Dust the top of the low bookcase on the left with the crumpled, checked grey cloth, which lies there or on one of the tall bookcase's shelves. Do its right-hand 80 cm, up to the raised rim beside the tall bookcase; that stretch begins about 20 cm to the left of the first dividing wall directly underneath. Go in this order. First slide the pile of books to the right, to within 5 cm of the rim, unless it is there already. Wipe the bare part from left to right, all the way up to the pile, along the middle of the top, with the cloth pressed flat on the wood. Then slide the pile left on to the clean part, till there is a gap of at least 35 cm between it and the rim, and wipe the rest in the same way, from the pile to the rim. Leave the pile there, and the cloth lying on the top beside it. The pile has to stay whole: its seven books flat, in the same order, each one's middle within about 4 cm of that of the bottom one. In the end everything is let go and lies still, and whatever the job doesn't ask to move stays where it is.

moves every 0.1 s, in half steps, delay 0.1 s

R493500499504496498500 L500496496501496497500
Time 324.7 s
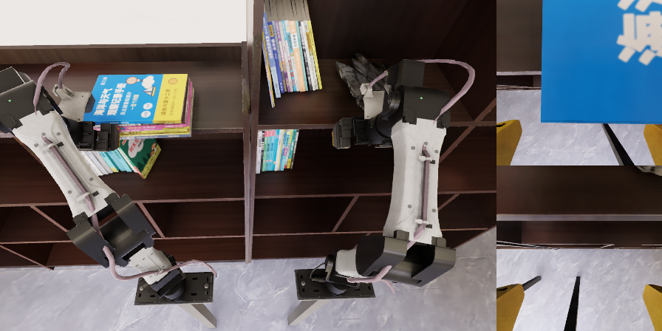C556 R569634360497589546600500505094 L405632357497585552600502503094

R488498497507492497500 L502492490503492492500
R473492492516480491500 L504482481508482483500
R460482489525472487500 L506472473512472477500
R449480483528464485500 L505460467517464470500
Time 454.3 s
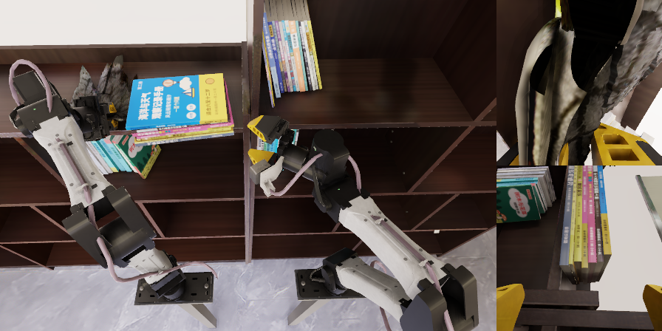C556 R500627355413502550498400501094 L411632379515563576492424564011

R483490510 L496442515512502503500
R475484518 L494416520519502504500
R469476525 L493390525527502508500
R467464530506504504500 L501366528535502511500
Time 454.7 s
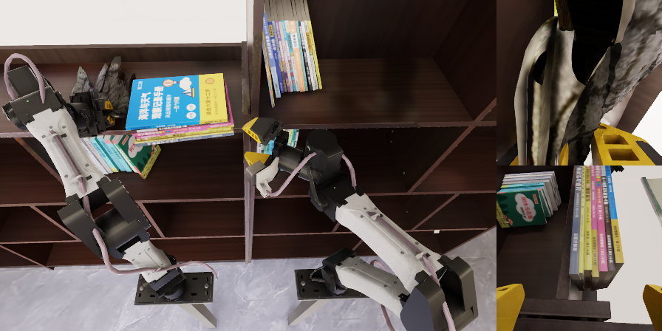C556 R496630355412505547496400504094 L408631381516564575488426566011

R469462529507504506500 L514352537541506513500
R474466529506506504500 L525348541542508512500
R476468526506506504500 L535358544542510510500
R478466525506506504500 L544364550542510510500
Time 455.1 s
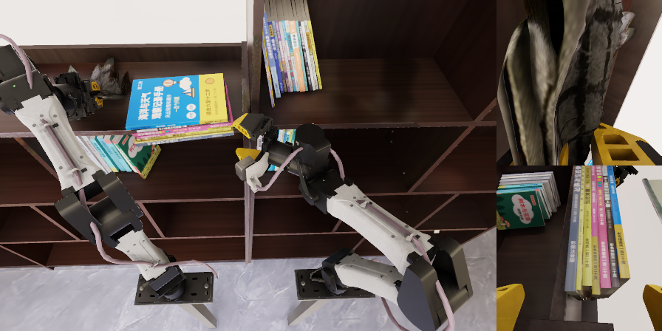C556 R491629358412506547496400504094 L403620388511558581487420559011

R476466526507506506500 L554362557543512509500
R476466526507506506500 L558360557543512509500
R475468527504504505500 L563364553542510510500
R475468527504504505500 L571366552542510510500
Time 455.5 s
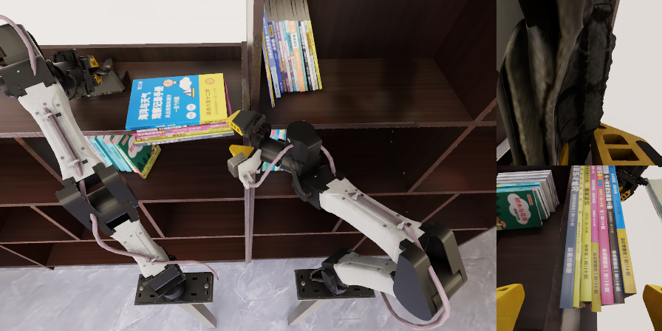C556 R487629360412505547496400504094 L403610399511548587489413549011

R475466527504504505500 L576368547540510511500
R476468524504504505500 L593380533537510510500
R477468523507506506500 L607394520535508511500
R477468523507506506500 L620402510533508510500
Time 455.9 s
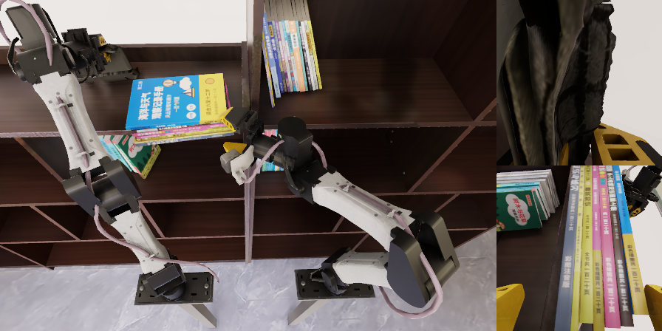C556 R483629363412506547496400504094 L409603411511538592491408539011

R486470522504506505500 L597410487527508506500
R491468519504504505500 L592396475530506509500
R492466517504504505500 L589386469533506510500
R491468515504504505500 L593386468533508510500
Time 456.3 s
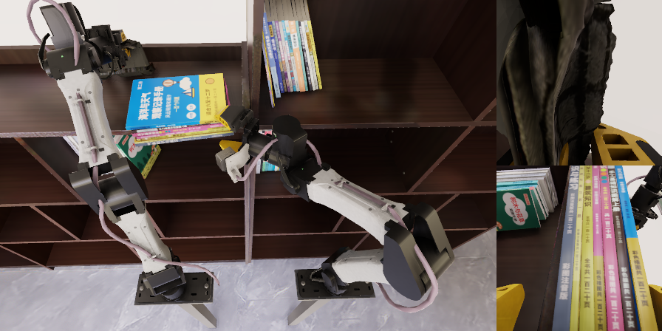C556 R480629364412505548496400503094 L419604417512537592490408538011

R493470514504504505500 L593388468533510510500
R493472514504504505500 L581394466530508509500
R495470513504504505500 L569396463530508509500
R494470511504502505500 L564394461530508509500
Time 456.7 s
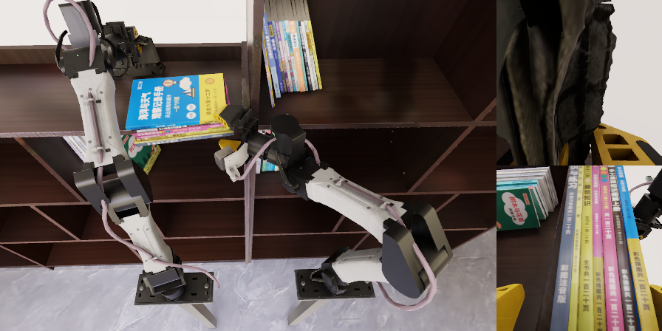C556 R480629365413506548496400504094 L426603420512535593492407536011

R496470511505502507500 L563394459530510509500
R496474511504502505500 L565392458530510509500
R497482508 L567392459529510507500
R498492505 L567392459529510507500
